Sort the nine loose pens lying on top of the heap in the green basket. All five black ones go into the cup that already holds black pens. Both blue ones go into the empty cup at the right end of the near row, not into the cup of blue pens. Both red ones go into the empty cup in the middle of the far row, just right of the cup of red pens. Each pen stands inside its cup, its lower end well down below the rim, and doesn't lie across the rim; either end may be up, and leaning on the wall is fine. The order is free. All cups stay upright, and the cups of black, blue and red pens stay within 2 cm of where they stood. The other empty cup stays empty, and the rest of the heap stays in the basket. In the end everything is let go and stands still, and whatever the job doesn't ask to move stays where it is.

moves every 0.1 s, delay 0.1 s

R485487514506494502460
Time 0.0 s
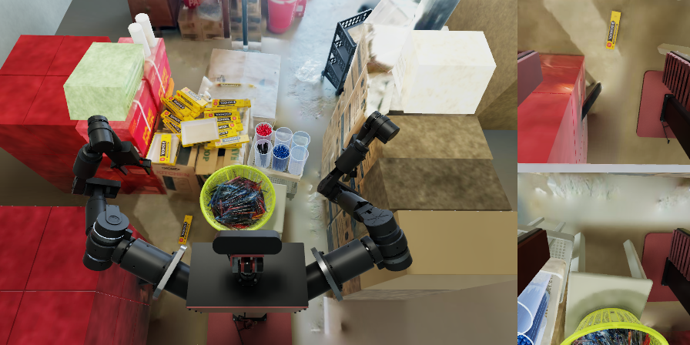C562 R603796403497600492502492400087e574764369 L377775390499600505600501503087e340749363

R472472529512489503460 L503499502
R466466534514487503460 L503499502
R466466534515486503460e470473504 L502499501
R465465535515486504479e470472503 L502499501
R463465535515487505493 L501499501
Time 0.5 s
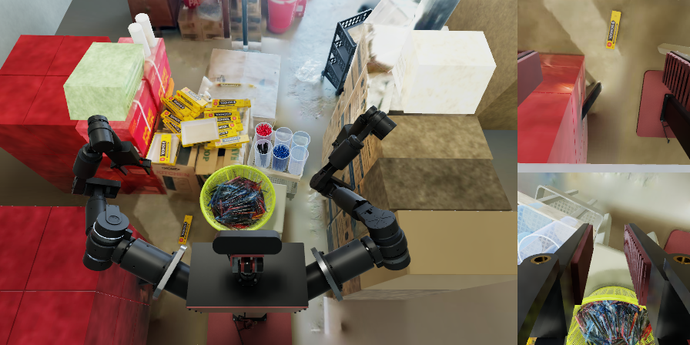C562 R587783416490599511522513403020e565756371 L377775390499600504600501503087e340749363

R465465534515486504500
R464464535515486503500
R464464535515486504500
R465466534514486504500
R480479521509493502500
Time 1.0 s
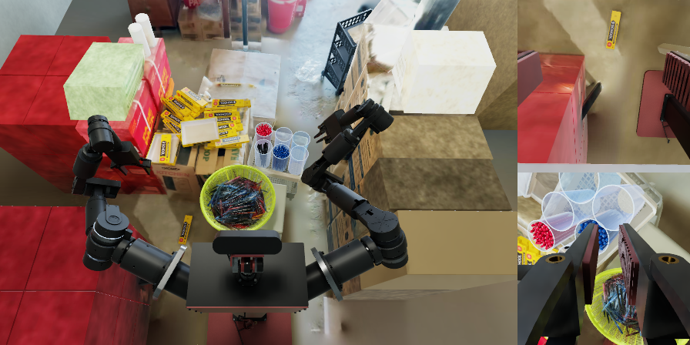C562 R568766433477592531543539418016e556746371 L377775390499600504600501503087e340749363

R496492507503498500500e503500502
R502498502e506502503
R503498503
R503498503
R503498502
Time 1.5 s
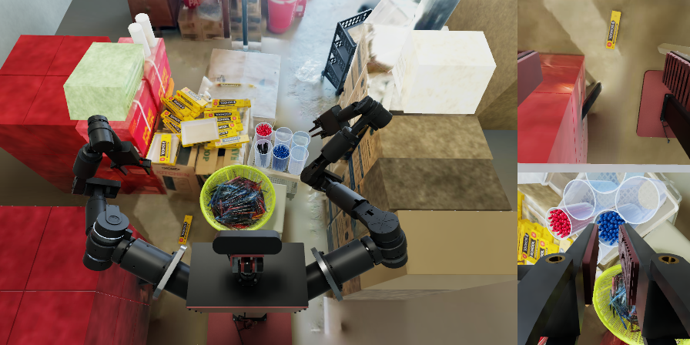C562 R564763436474590534546543422016e555744371 L377775390499600504600501503087e340749363

R502499501
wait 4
R500501501e500502499
R499505502501497498500e500505498
R498509503503492495500e501510496
R496514503504488493500e502515494
